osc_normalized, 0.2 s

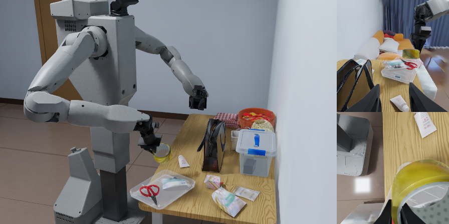R 407 -247 159, -2 48 -87, 99 15 6, 10. L 470 148 264, 16 -99 -1, -99 -16 1, 35. Base. Head 0 57. Camera 1082 -1594 907, -38 86 -34, 91 41 0

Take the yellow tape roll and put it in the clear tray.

[0.002, -0.236, -0.076, -0.231, -0.014, 0.001, 1.00, 0.000, 0.000, 0.000, 0.000, 0.000, 0.000, 0.20, 0.000, 0.000, 0.000, 0.000, 0.000]
